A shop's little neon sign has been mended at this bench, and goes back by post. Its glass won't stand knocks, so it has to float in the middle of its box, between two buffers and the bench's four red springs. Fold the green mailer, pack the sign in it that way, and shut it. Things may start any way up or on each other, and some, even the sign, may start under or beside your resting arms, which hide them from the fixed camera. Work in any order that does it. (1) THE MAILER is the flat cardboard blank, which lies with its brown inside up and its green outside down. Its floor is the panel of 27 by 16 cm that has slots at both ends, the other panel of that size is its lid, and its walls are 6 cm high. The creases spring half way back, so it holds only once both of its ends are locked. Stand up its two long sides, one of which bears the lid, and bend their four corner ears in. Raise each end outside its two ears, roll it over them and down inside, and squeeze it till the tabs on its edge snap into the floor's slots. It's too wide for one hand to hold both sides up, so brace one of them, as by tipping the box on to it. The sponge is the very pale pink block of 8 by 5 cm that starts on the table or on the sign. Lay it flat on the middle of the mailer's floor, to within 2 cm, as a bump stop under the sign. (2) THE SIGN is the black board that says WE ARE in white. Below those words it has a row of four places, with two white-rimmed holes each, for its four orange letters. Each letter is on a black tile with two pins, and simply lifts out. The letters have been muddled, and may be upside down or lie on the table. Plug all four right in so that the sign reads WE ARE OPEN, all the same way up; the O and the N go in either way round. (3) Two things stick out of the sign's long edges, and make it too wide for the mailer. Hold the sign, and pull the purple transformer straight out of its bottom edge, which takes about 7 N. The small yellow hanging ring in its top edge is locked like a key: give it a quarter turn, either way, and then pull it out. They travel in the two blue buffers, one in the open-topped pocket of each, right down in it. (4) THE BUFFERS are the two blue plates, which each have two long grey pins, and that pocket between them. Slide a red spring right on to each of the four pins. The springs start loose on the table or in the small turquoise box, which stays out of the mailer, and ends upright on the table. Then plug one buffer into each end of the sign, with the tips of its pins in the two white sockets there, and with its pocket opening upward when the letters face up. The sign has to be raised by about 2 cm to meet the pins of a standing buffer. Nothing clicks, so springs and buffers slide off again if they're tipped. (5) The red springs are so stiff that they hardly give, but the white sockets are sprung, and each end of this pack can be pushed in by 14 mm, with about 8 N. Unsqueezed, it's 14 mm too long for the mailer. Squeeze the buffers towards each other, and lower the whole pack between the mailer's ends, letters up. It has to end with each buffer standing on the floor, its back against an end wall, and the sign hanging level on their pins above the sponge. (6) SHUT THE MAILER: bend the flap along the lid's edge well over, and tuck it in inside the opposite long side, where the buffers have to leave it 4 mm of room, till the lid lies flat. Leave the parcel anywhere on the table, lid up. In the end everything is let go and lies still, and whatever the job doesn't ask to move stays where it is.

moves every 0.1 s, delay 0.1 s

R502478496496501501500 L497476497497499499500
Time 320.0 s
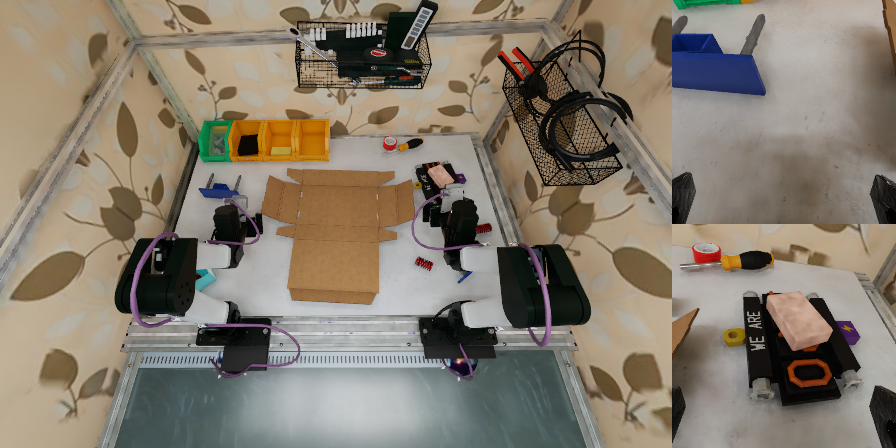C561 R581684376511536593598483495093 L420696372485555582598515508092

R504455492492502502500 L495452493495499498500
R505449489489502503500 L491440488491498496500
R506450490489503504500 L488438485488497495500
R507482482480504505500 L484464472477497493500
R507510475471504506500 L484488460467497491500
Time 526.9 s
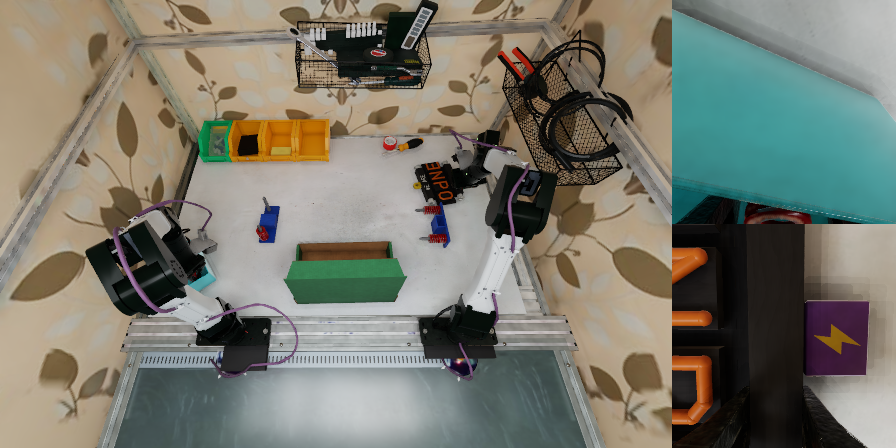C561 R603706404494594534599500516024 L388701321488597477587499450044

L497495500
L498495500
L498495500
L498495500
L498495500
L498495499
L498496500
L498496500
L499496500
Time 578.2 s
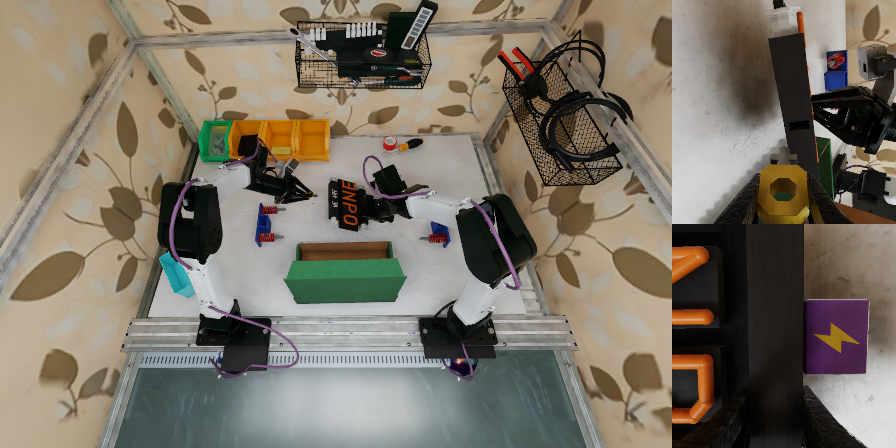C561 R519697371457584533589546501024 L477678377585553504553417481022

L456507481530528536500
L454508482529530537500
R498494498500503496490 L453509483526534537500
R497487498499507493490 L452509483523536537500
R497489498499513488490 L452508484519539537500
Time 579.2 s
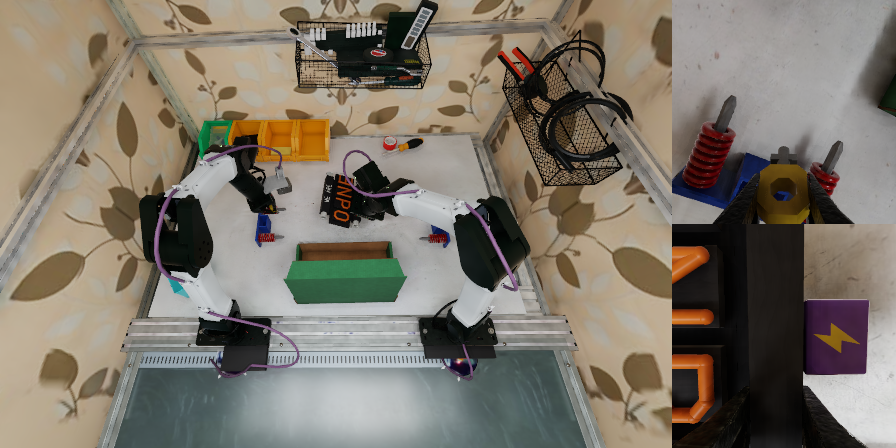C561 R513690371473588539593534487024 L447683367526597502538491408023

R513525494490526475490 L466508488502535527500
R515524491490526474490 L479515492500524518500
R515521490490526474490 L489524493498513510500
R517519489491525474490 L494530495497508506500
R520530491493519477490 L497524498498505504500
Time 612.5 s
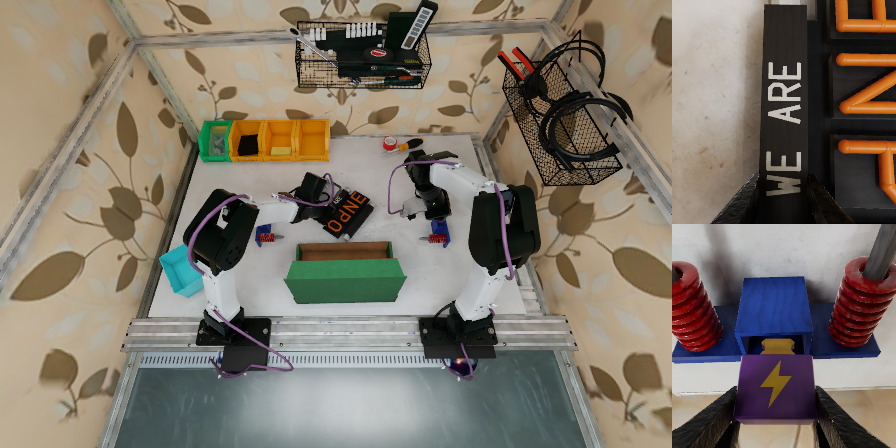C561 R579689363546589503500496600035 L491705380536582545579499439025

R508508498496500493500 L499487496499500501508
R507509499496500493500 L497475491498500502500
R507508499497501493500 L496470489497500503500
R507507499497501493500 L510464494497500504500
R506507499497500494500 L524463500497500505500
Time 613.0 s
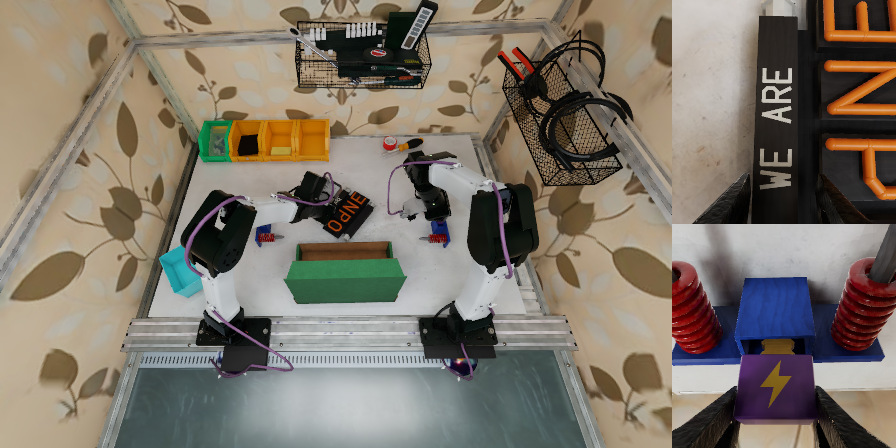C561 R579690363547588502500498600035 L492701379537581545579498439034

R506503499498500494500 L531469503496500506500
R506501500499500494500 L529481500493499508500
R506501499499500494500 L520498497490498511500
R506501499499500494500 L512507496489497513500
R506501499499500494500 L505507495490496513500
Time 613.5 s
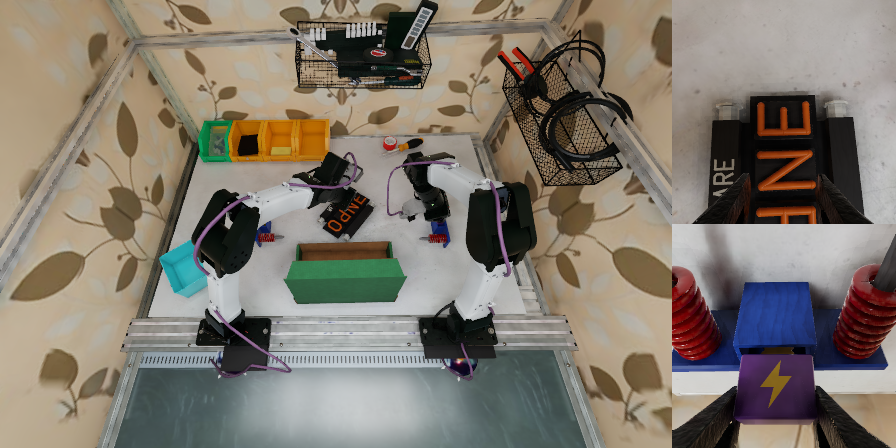C561 R579691363547588501500499600035 L510687383541580544577496436034

R506501499499500494500 L498512494492497511528
R506501498498500494500 L491516494494497510528
R506502498498501495500 L487521495495497509519
R505502498498501496500 L487521496496497509500
R504501498499501497500 L487520497497498508500
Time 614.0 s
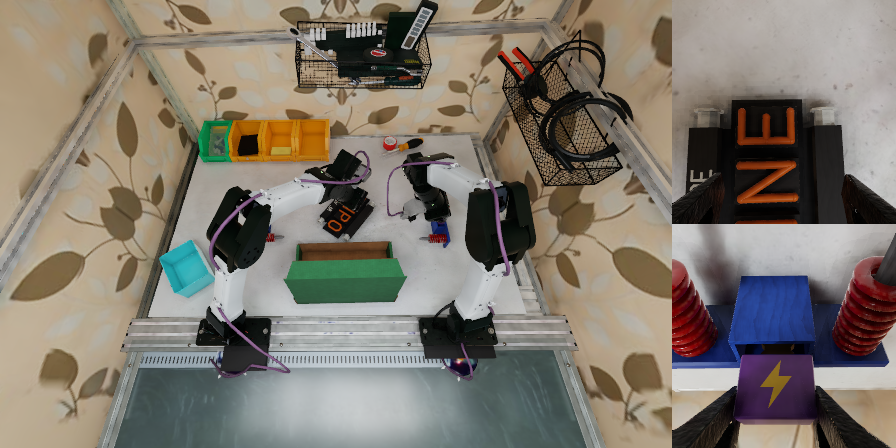C561 R580691363549587501500499600035 L514689383537583541578496437062

R503500498 L488519498498498507500
R502500498 L488516498498498507500
R502500498 L488517498498498507500
R502500497 L488519498498498507500
R503500497 L488517497498498507500
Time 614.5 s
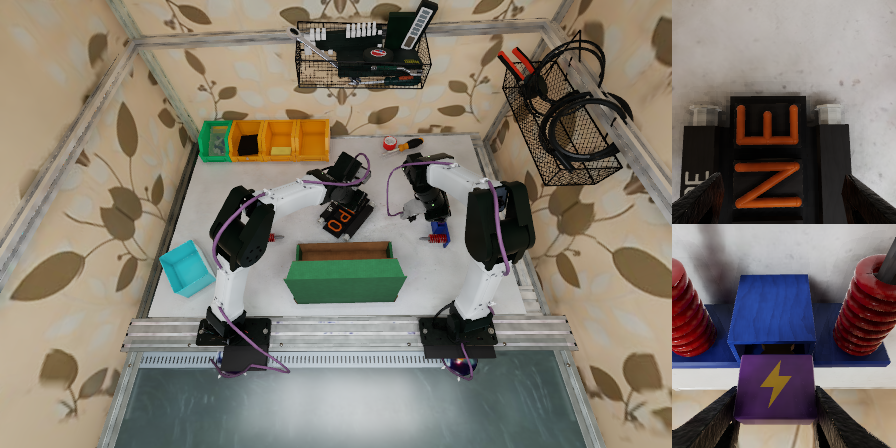C561 R581691363550587501500499600035 L514692383537584541578496437062

R503500498 L488516497498498507500
R502500497 L488513497498498507500
R502500497 L488512497498499507500
R502500498 L488512496498499507500
R503500498 L488512496498499507500
R503500498 L488512496498499507500
R502500498 L488512496498499507500
R502500498 L488512496497499507500
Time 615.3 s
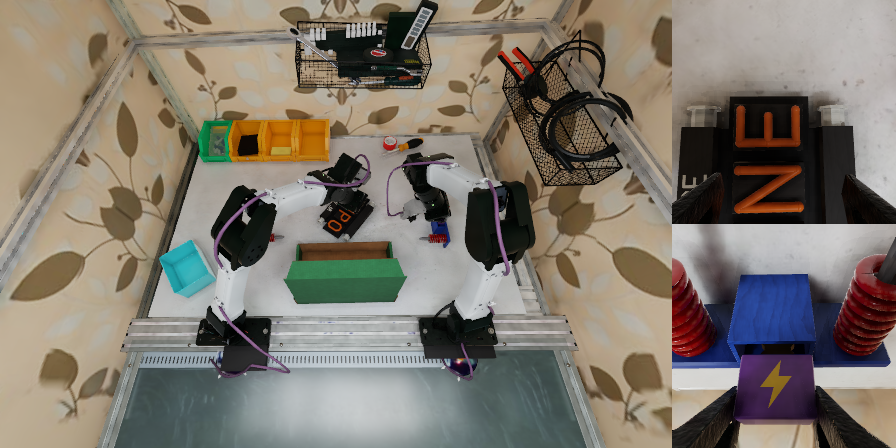C561 R581691363550587501500499600035 L514693383536584541578497438062

R502500497 L488511496497499506500
R502501497 L490510495497499505500
R502501497 L491507495498499505500
R502501497 L492506495498500504500
R502500498 L492505496498500504500
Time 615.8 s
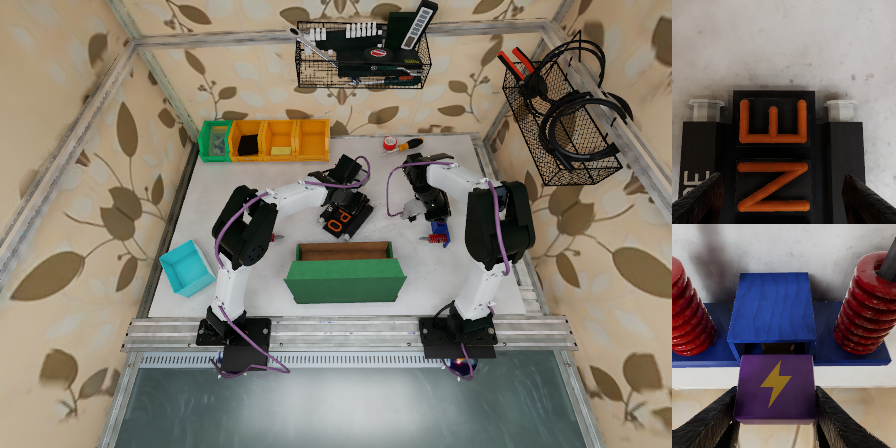C561 R581691363550586501500499600035 L513695383534585541579498438062

R502500498 L493505496498500504500
R501500498 L494504496498500504500
R501501498 L494504496498500504500
R501501498 L493504496498500503500
R501501498 L493504496498500503500
R501501498 L493504496498500503500
R501501498 L494503496498500503500
R501501498 L495503496498500503500
R501501498 L495503496498500503500
R501501498 L495503496498500503500
R501500498 L495503497498500503500
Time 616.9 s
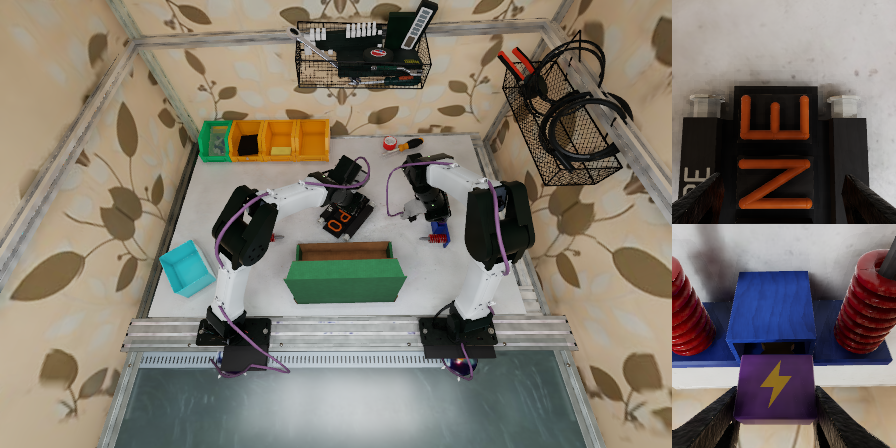C561 R581691363551586501501499600035 L512695383533585541579499439062

R501499498 L495502497498500503500
R501499498 L495502497499500503500
R501499498 L497501498
R501499498 L497500499
R501499498 L497500499
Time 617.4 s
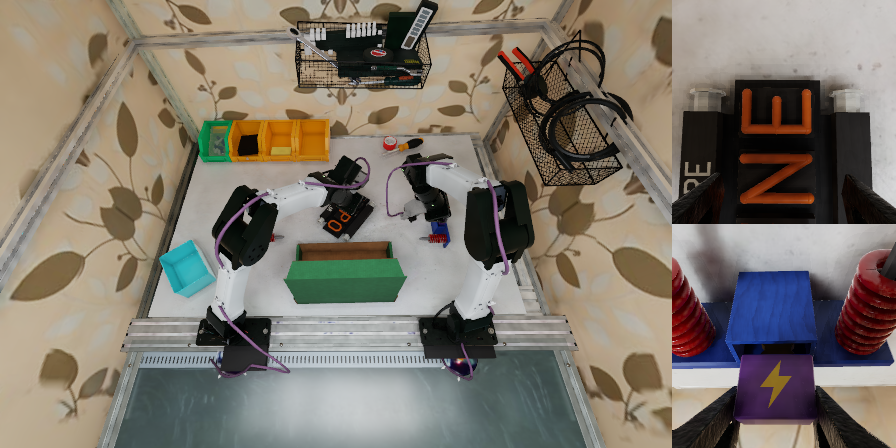C561 R581692363551586501501499600035 L511696383532586540579499439062

R500499498 L497500499
R500499498 L497500499
L497500499
L498500499
hold
hold
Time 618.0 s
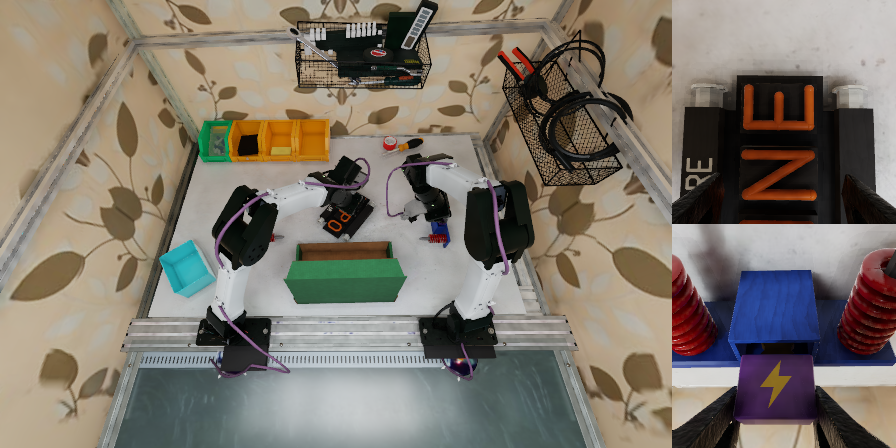C561 R581692363551586500501499600035 L511696382531586540579500439062

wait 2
R499503500 L499505502500500500500
R498505500 L498510503500499499500
R498507500500499499500 L498513503
R498509501 L500517502
R498511502 L501517502
R497511504 L502514503
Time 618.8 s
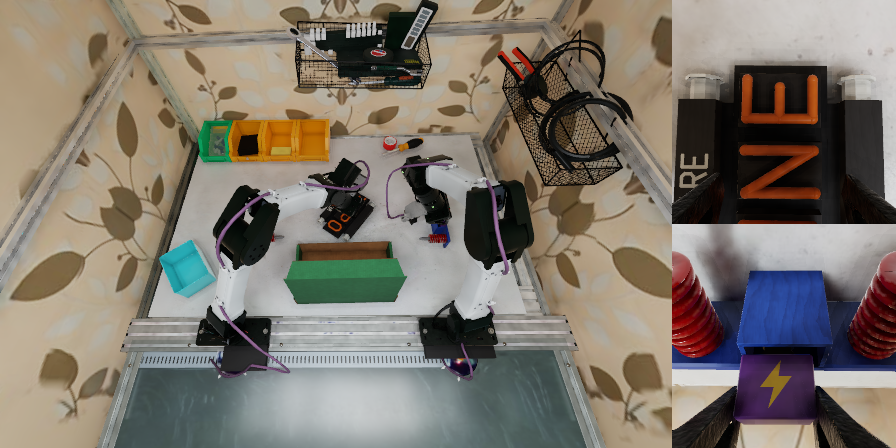C561 R582692362552585499501501600035 L510699382530587539579500439062

R497510504 L502512503
R497510504 L503510504
R497510504 L503511504
R497510504 L503510503
R497510504 L502508503
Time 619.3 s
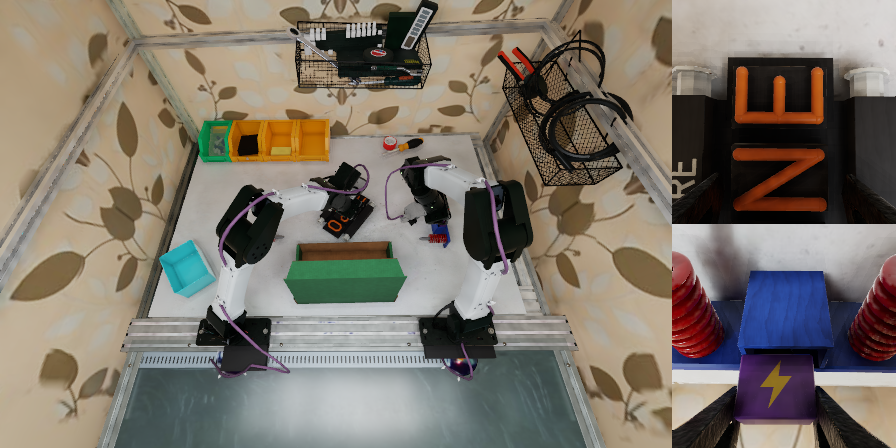C561 R582693361554584499500501600035 L510703382530587539579500439062

R497510504 L502505502
R497509503501501503500 L502503503
R496509502500501503500 L502503503
R496509502500501503500 L502503502
R496509502500501503500 L502503502
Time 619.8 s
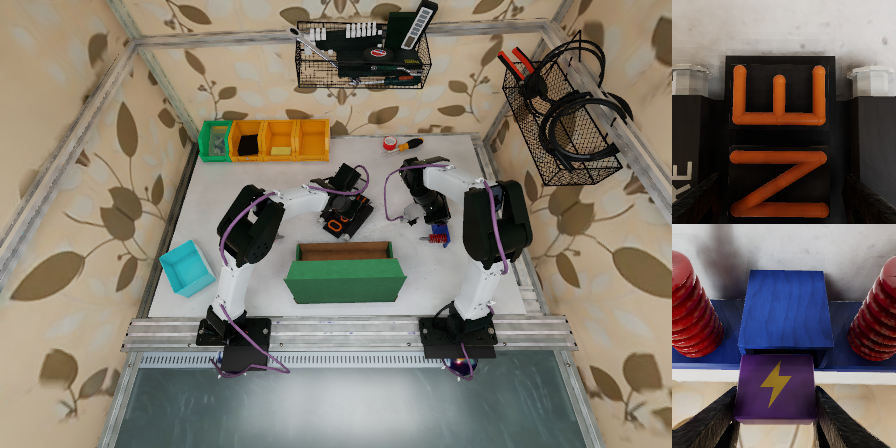C561 R582692362555584500498501600035 L510704382530587539579500439062

R496509502500501503500 L501503502
R496509502500501503500 L501503502
R497509502500501503500 L501503502
R496509502500501503500 L502503502
R496509502500501503500 L502503502
R496509502500501503500 L501503502
R496509502500501503500 L501502502
R496509502500501503500 L501503501
R496509502500501503500 L501503501
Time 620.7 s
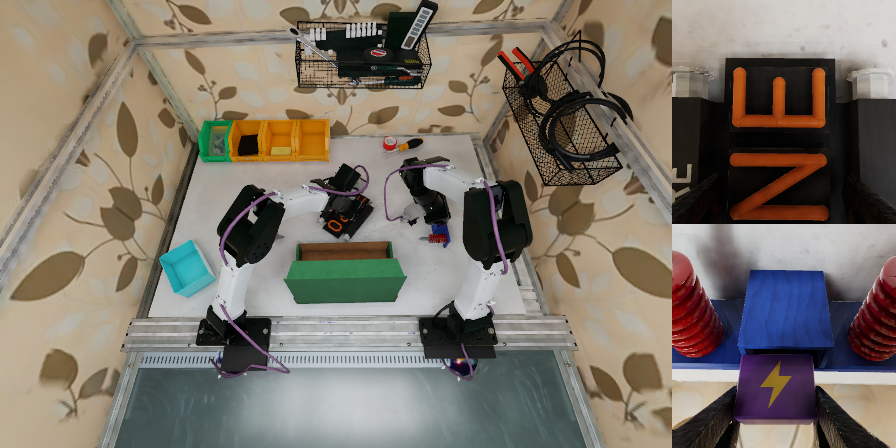C561 R582692362555584500498501600035 L510704382530587539579500439062

R497509502500501503500 L501503501
R497509502500501503500 L501503501
R496509502500501503500 L501503501
R496509502500501503500 L501503501
R496509502500501503500
R496509502500501503500
R497509502500501503500
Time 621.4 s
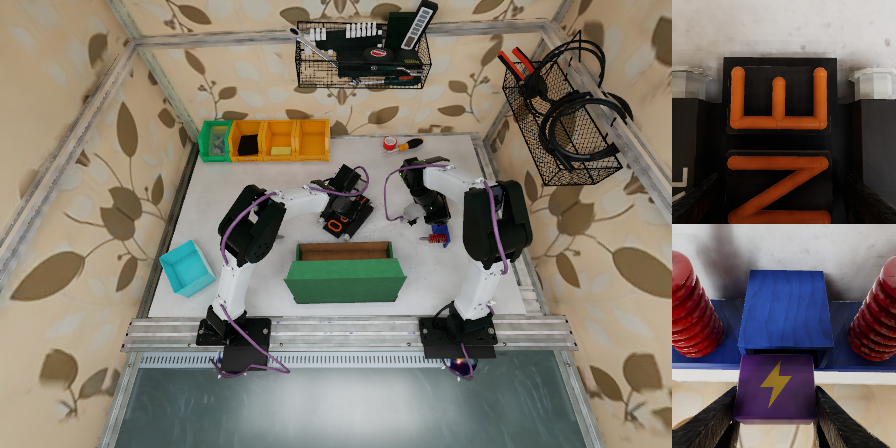C561 R582692362555584500498501600035 L511705382531587540579500439062

R496509502500501503500
R496509502500501503500
R496509502500501503500
R496509502500501503500
R497509502500501503500
R496509502500501503500
R496509502500501503500
R496509502500501503500
R496509502500501503500
R497509502500501503500
R496494502500501503500 L499499500500499500494
R497480502500501503500 L499500500500499500494
R496480503501501504500 L499499500500499500488
R497470502502502503500 L500499500500500500488
R498464499502503503500 L500499499500500500488
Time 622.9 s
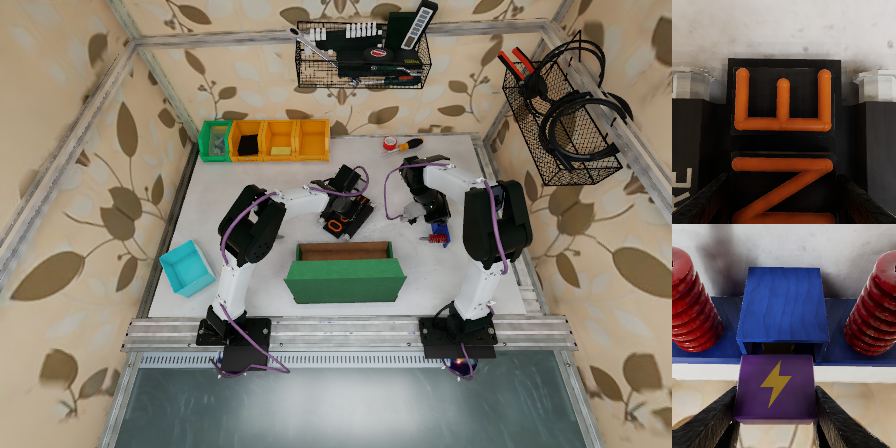C561 R581691362554584500499501600035 L510705383530586540580500439054

R499463498502503502500 L500499499500500500488
R499474499502502503500 L500499499500500500494
R499485499502502503500 L500499499500500500494
R499493500502501503500 L500499499500500500494
R499493501503501503500 L500499499500500500504
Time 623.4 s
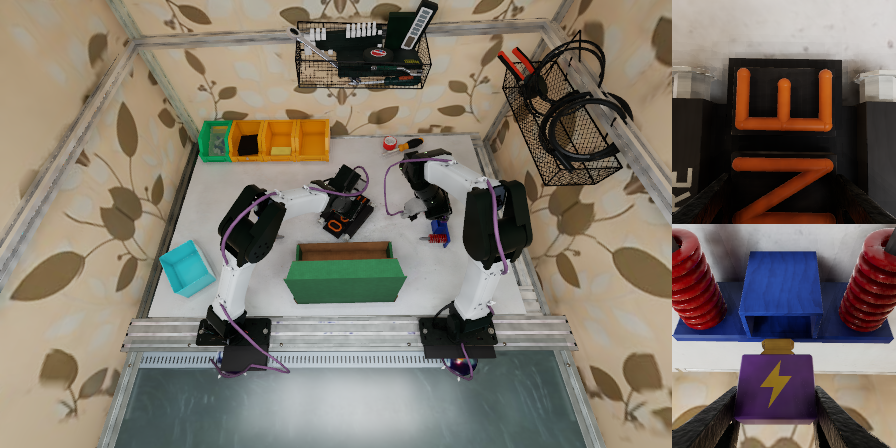C561 R581687362555584499500501600035 L510705383530586540580500439053

R499496501502501503500
R499499501502501503500
R499501502502501503500
R500503502502501503500
R500504502502501503500
R499503502502501503500
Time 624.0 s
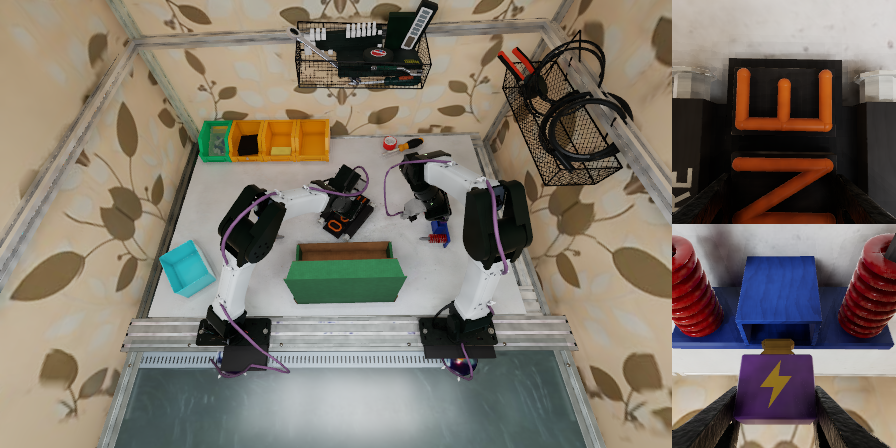C561 R581689362555584499500500600035 L510705383530586540580500439053

R499501502501501503500
R498499502
R499498502
R499498502
R499498501
R498497501
R498497501
R498497501
R498497501
R498497501
R498497501
R499497501
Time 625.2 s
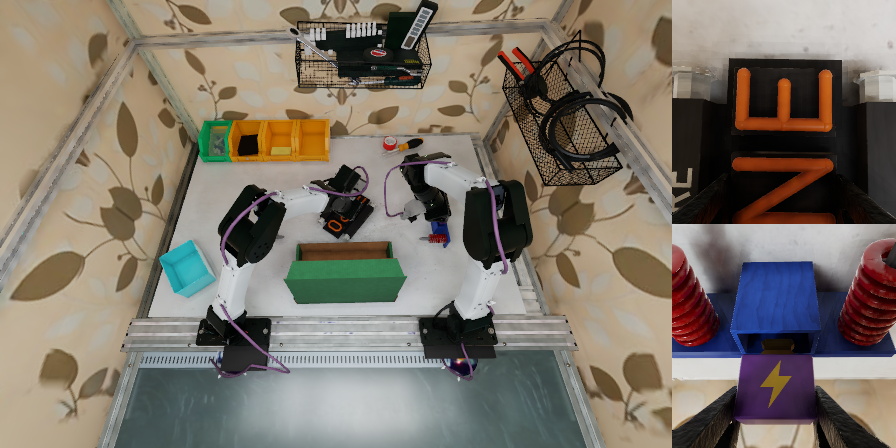C561 R581690363554584500501500600035 L510705383530586540580500440053

R499497502
R499496502
R499496502
R499496502
R499499502 L500492500
R498503501501498499500 L499484500
R498506501 L499475500
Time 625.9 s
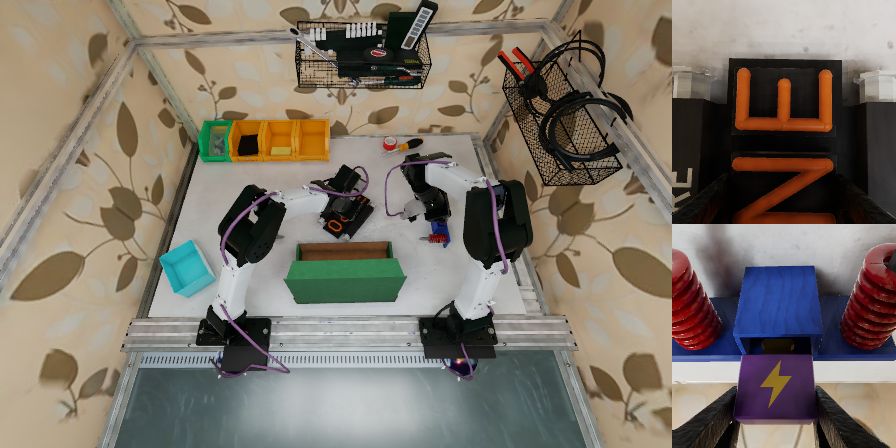C561 R581691362553585499502500600035 L510705382530586540580500440053

R499508501 L500468500
R500508500 L502465503
R500507501 L505462507503500498500
R499506501 L507463509504500497500
R499506500 L507465510504500497500
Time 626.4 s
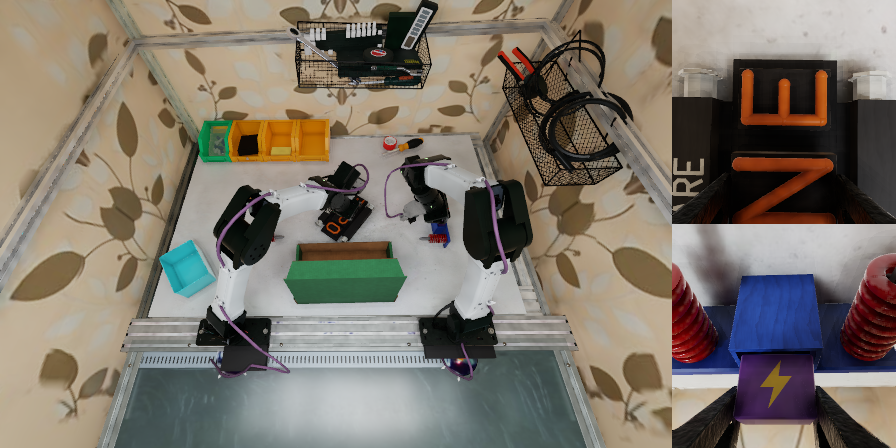C561 R581693363552585500502499600035 L508701380527589537580500440053

R499505500 L507467510504500497500
R500505499 L507468510504500496500
R500504500 L508469510505500496500
R500504499 L508469510505500496500
R500503500 L508468511505500496500
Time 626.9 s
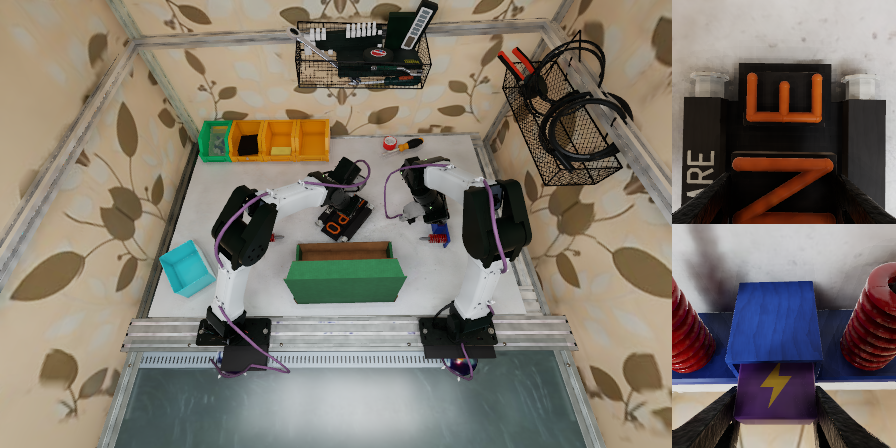C561 R581694363552585500502499600035 L508698380527590536580500440053

R500503499 L508469512505500495500
R500502499 L508472511506500495500
R500502499 L508474511506500495500
L508476511505500496500
L508477511505500496500
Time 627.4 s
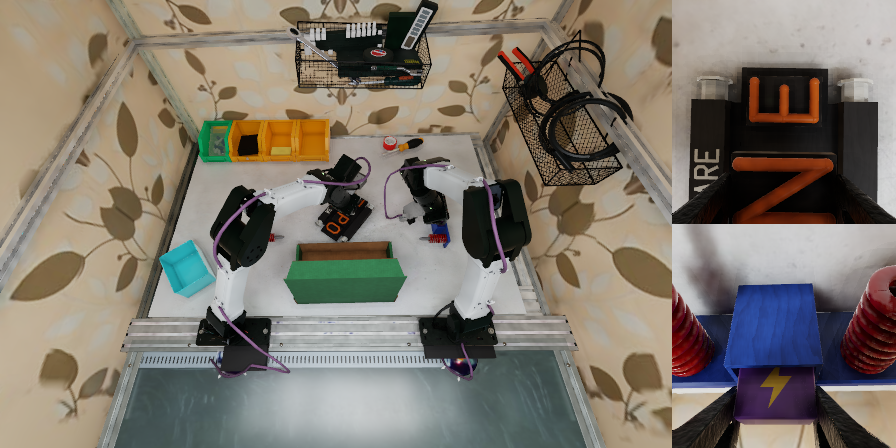C561 R581695363552585500502499600035 L508695380527589536580500440053

L507478511505500496500
L508478512505500496500
L508478512505500496500
L508478512505500496500
L508478512506500496500
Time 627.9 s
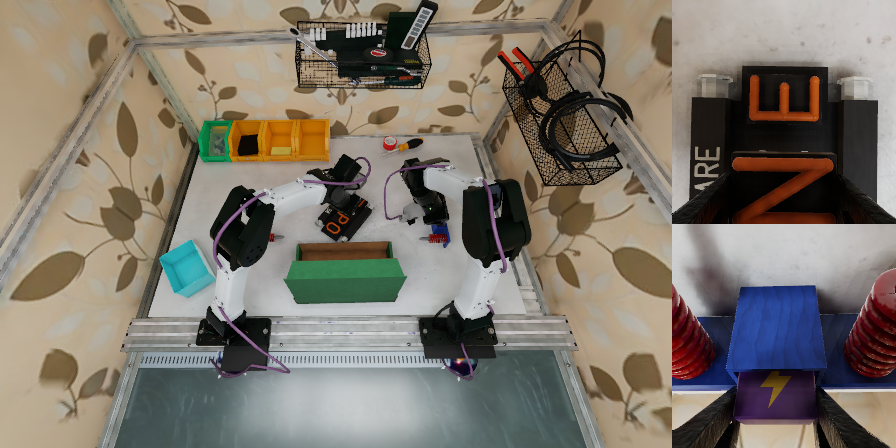C561 R581695362552585500502499600035 L508695380526590536580500440053

L508478512506500496500
L507480511505500496500
L506483509505501496500
L506483509504500496500
L506483509505500496500
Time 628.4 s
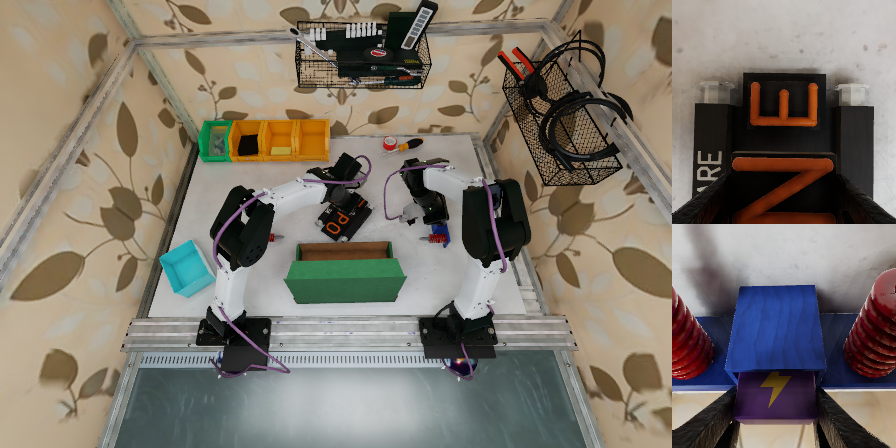C561 R581695362553585500502499600035 L509694380527589536580500440053

L506483509505500496500
L506483509505500496500
L506483509505500496500
L506483509505500496500
L506484509504500497500
L506487508504500497500
L504491507503500498500
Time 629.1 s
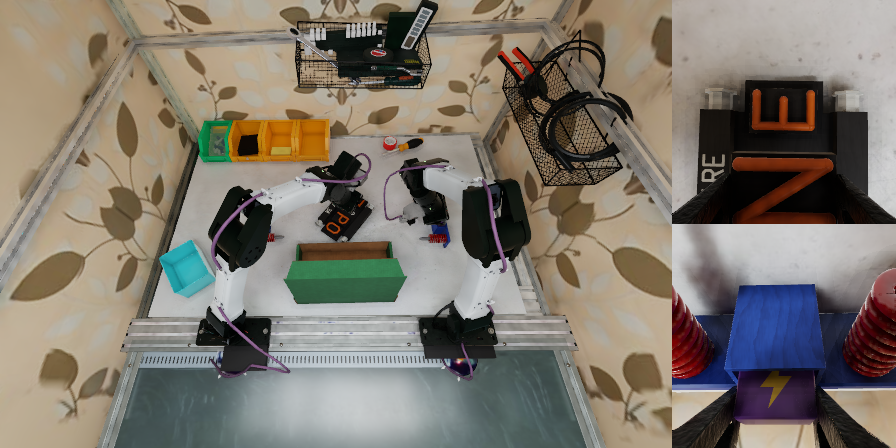C561 R581695363553585500501499600035 L510691381529588538580500440053

L501498503
L500500502
L501500502
L500500502
L500500502
L501500502
L501500502
L501500502
L501500502
L501500502
hold
R500500500499500500514 L487497498499505500500
R500500500499500500512 L472494493498509500500
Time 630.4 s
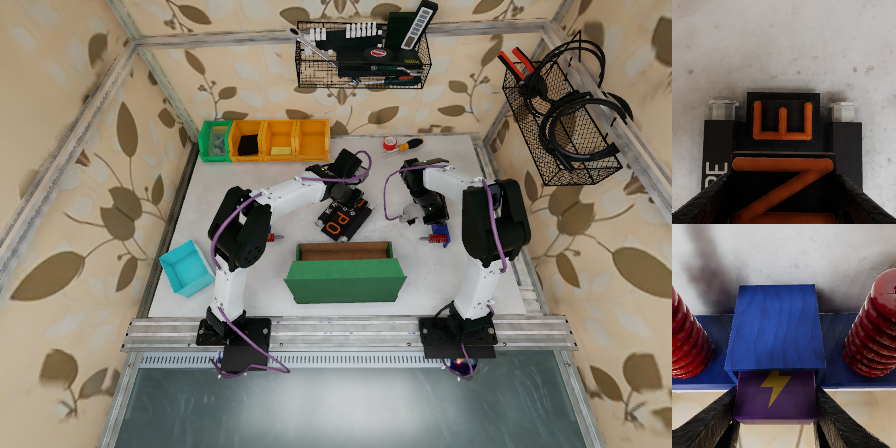C561 R581695363553585500501499600036 L510690382530587540580500440053

R500500500499500500510 L460492489497513501500
R500494500 L451492484496515501500
R500487500 L453495481495518501500
R500482500 L456503475493520502500
R499476501 L456508471493521501500
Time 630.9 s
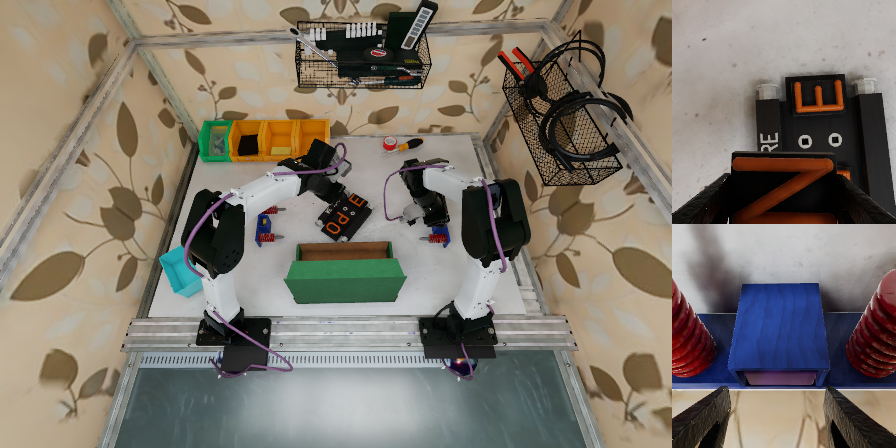C561 R582695362554584499501501600047 L496681383536585538574499433053

R499472503 L456510469493521500500
R499470503 L456509468494521499500
R485475504501496504500 L458505469496521497500
R471480505500492507500 L459504469497521496500
R459484507499488510500 L461505467497520495500
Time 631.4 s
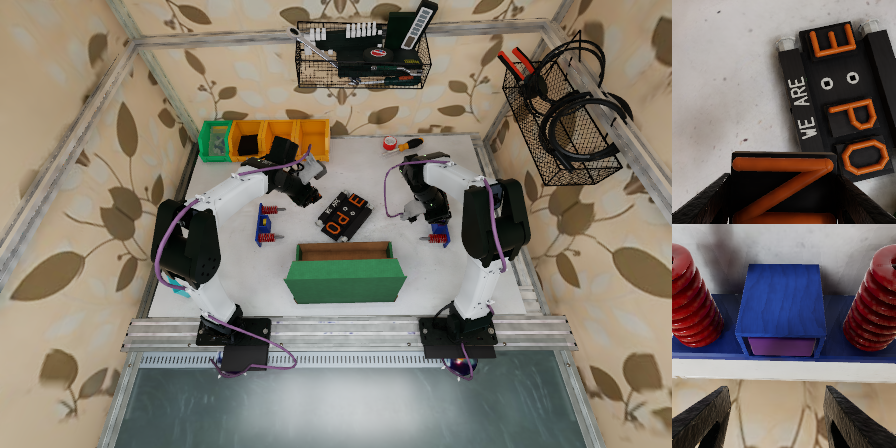C561 R581690362554584498499503600047 L478678379544584532562498421053

R452488507498487512500 L461505467498520494500
R451492506496487514500 L462505466499520493500
R452496505495487514500 L464505466500519492500
R451499504493487514500 L465504466501519490500
R451500503493486513500 L467503465503519489500
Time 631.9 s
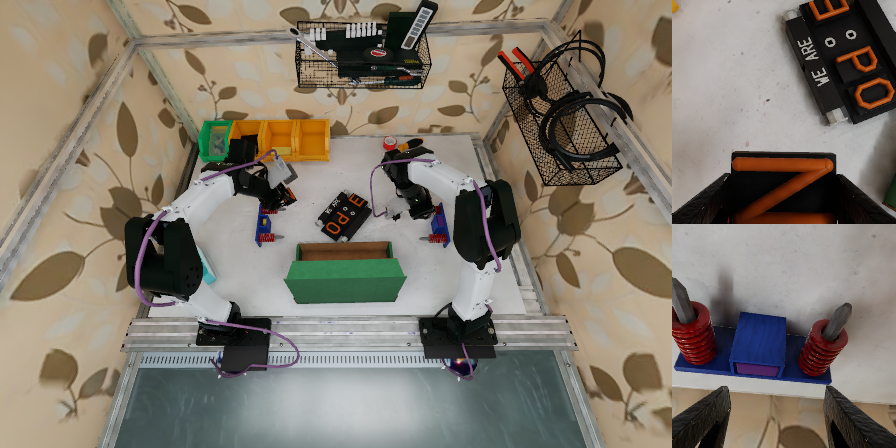C561 R565687366546589506482503598047 L460674374553579531550501413053

R450499504493487513500 L469503466503518488500
R449498504493486514517 L483506469500515490500
R447498504493485514517 L499508474497513492500
R452497503493486514511 L511510477495511493500
R451497502493485514500 L512511479493508493500
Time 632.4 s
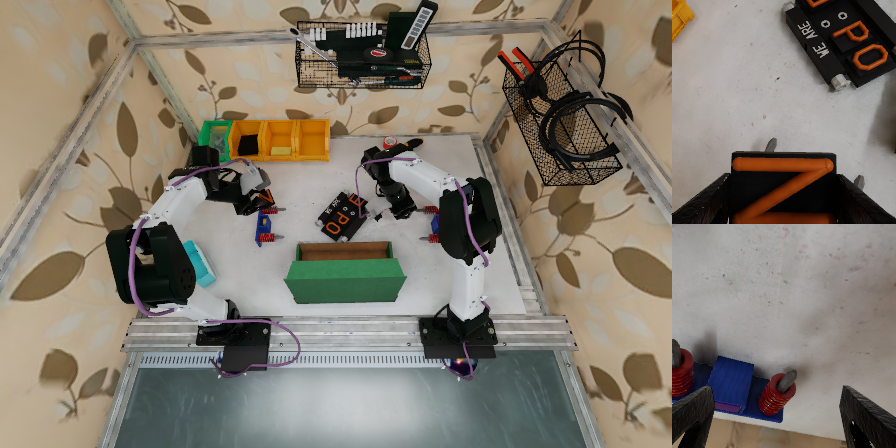C561 R548689369535593508464505593063 L447671371560573533541507409053

R449497502493485514500 L511511480493506494500
R452497502493486513500 L510512481492505494500
R449497501493485513500 L511512481492505494500
R449497500492484514500 L510512481492504494500
R453496500493485513500 L510512481491504494500
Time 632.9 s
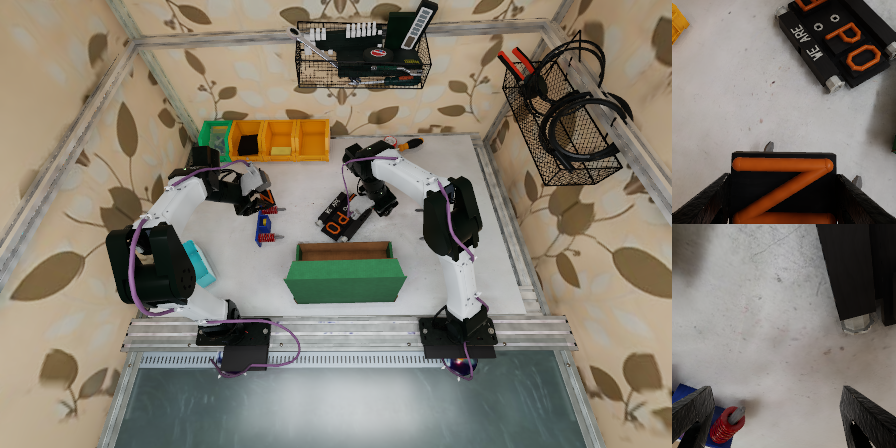C561 R532689372523597509447505584063 L447671370562572532538508408053

R451496500492485514500 L510512482491504494500
R450496499492484514500 L510512482492504494500
R453495499492485513500 L510512482492504494500
R453495497492484513500 L510512482492504495500
R456495496492485512500 L510512483492504495500
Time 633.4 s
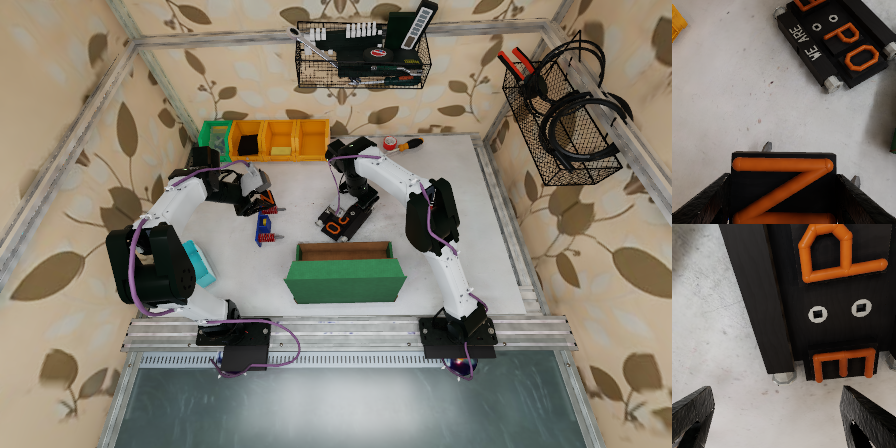C561 R516690375511599507431503573063 L447671370562572531538508408053

R459494495493486512500 L510512483492504495500
R466495494493489510500 L509512483492504495500
R477501492493492508500 L509512483492504495500
R485504493494496506500 L509511483492504495500
R491507493495498505500 L509512483492504495500
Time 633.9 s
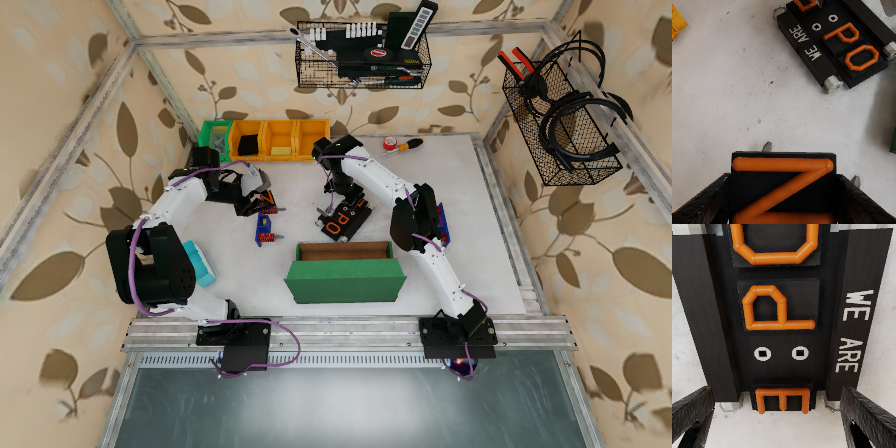C561 R505691376503600505422500562063 L447671370562572531538508408053

R492508495496499505500 L509512483492504495500
R492510495496499505500 L509512483492504495500
R490509497497500506500 L509512483492504495500
R489505499498500507500 L509512483492503495500
R488505499498500507500 L508511484492503495500
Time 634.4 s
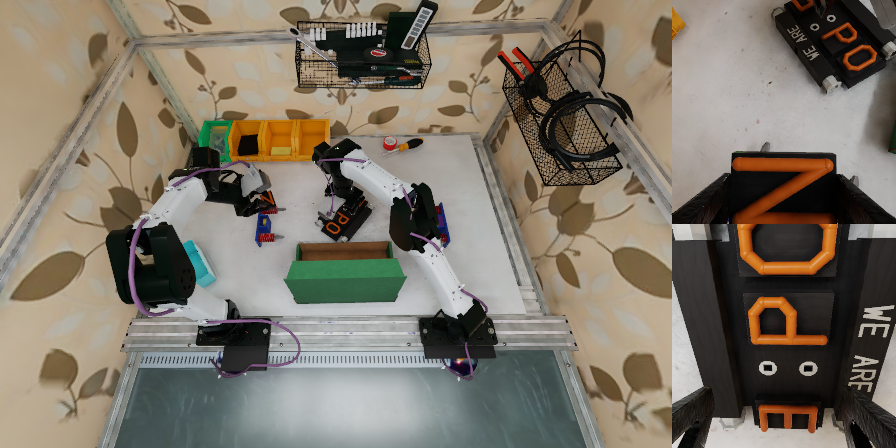C561 R505695375505600502421503561063 L448672369563572530537507407053

R489505499498500507500 L506508488493502496500
R489504499498500507500 L505505493495502497500
R490502498498500506500 L504505494496501497500
R490499499498500507500 L504505495497501497500
R490498498498500506500 L504505496497501498500
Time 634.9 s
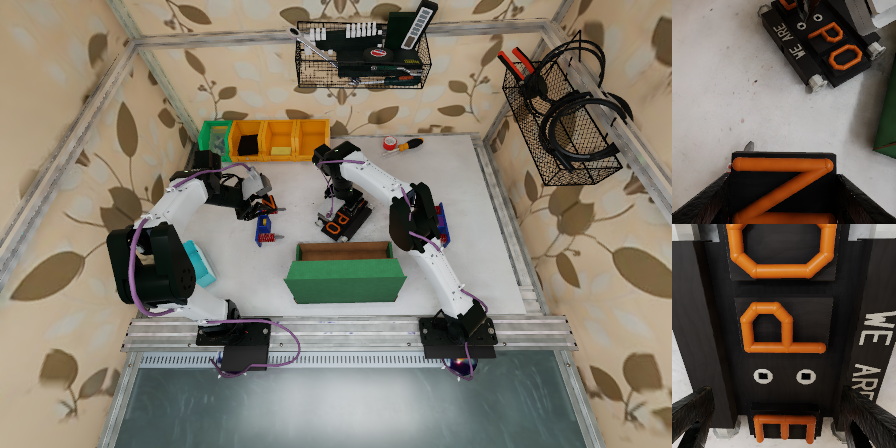C561 R505697375504600502421502561063 L448673367564572527536503407053

R490498498498500506500 L504505496497501498500
R491498498498500506500 L503505496497501498500
R491498498498500506500 L503505496497501498500
R491498498498500506500 L503505496497501498500
R491498498498500506500 L503505496497501498500
R491498498498500506500 L503505496497501498500
R492498498498500506500 L503505496497501498500
R494498498498500504500 L503505496497501498500
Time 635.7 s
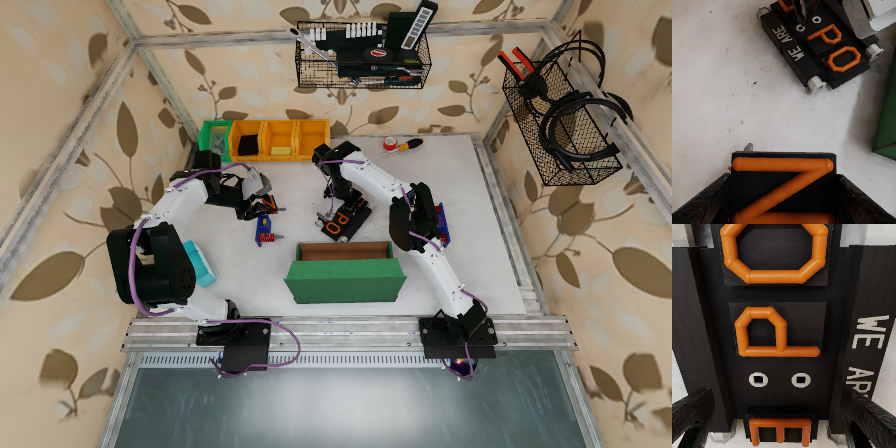C561 R503697375502600502421500561063 L449672366565571527536502407053

R497498499 L502505497497501499500
R498498500 L501505498
R499498500 L501505498
R499498500 L501505499
R499498501 L501505499
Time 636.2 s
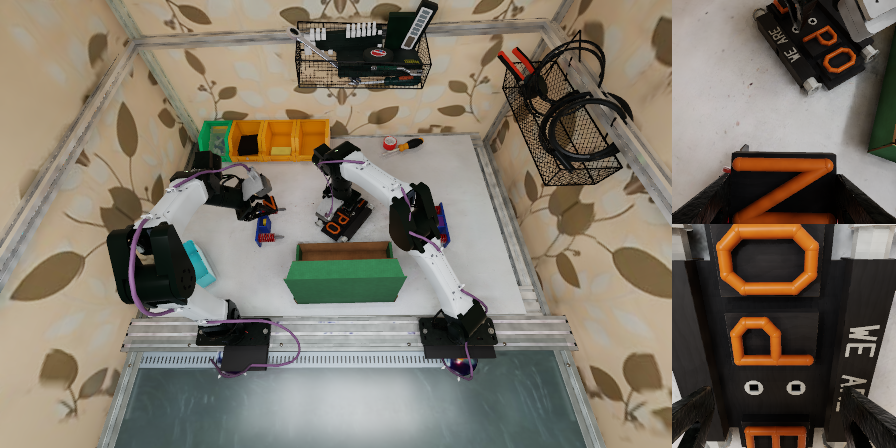C561 R502697375500600500421499561063 L449673366566571526535501406053

R499498501 L501505499
R499498501 L501505499
R499498501 L501505499
R500497501 L501505499
R499497501 L501505499
R500498501 L501503499
R499498500
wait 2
R498505495
R497510491500499500500
R496515488
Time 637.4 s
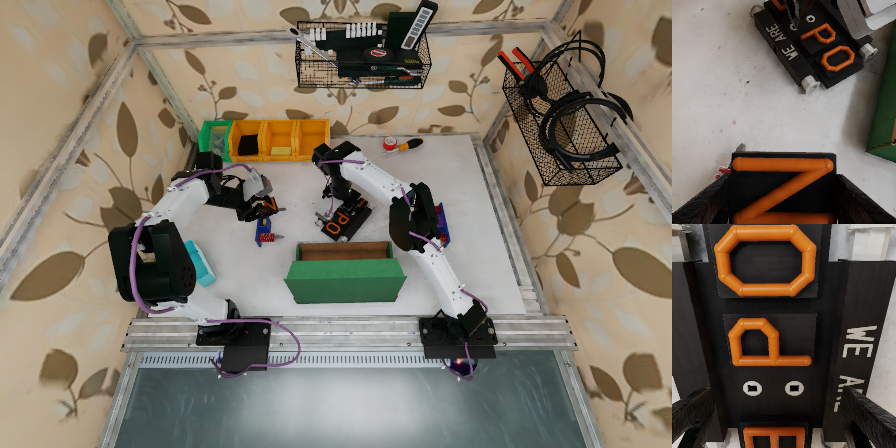C561 R502698374499600500421500561063 L449674365566571524535500406053

R495509490501498500500
R493500497503499503500
R494495502504500503500
R497497502504500503500
R498496502504501503500
